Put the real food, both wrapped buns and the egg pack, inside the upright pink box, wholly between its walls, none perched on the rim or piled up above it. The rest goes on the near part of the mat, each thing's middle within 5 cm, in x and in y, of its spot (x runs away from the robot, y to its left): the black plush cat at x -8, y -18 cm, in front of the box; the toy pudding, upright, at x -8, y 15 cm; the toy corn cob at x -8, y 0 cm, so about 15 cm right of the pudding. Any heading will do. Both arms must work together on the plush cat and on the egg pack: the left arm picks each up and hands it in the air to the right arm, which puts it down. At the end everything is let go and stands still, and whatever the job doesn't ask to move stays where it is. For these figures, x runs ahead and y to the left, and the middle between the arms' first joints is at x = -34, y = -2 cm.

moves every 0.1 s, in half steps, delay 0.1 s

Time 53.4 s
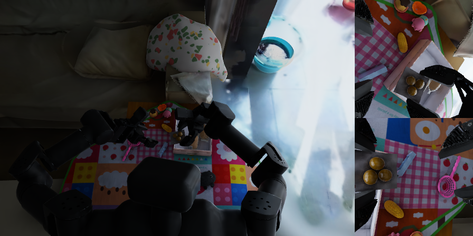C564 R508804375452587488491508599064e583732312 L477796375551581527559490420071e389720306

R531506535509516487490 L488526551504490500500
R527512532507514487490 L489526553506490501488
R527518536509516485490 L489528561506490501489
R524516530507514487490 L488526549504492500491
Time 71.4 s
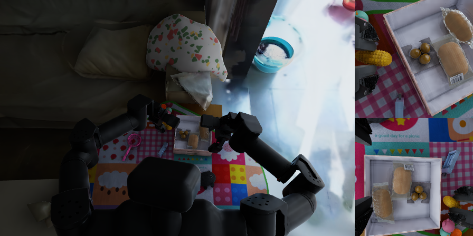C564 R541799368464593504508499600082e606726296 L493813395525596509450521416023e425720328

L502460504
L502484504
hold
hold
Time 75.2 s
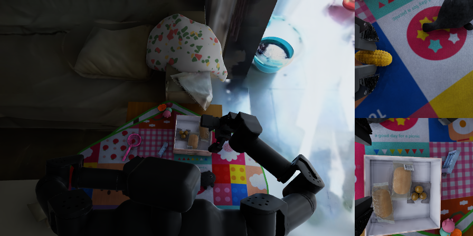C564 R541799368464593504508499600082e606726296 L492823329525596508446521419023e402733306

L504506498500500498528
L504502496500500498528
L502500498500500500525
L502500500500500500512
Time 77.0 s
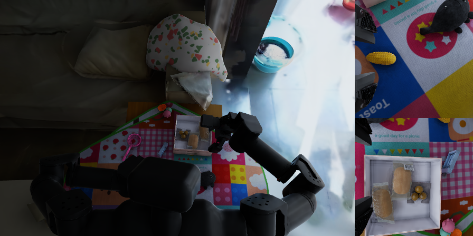C564 R541799368464593504508499600082e606726296 L490811327526596507446521419050e398729307

L492470501
L496488504
L496498502
L496500502
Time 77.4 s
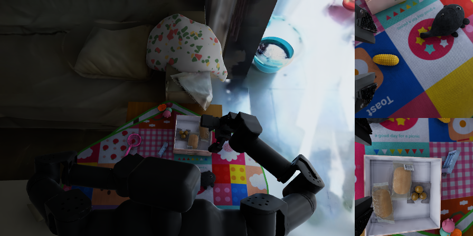C564 R541799368464593504508499600082e606726296 L489806327526596508446521419050e396726308

L496500502
L496500502
hold
hold
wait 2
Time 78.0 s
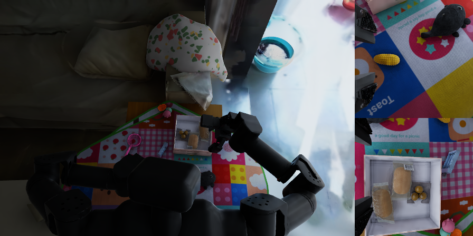C564 R541799368464593504508499600082e606726296 L488806327526596508446521419050e395726308

hold
hold
hold
hold
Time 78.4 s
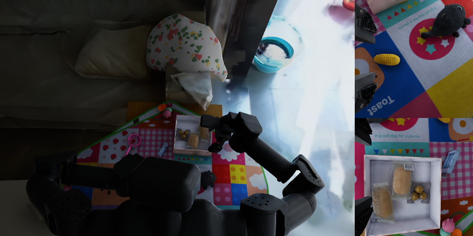C564 R541799368464593504508499600082e606726296 L488806327526596508446521419050e395726307

hold
hold
hold
hold
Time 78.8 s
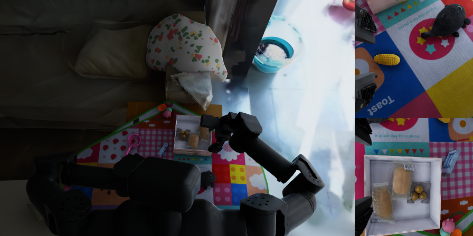C564 R541799368464593504508499600082e606726296 L488806327526596508446521419050e395726307

done
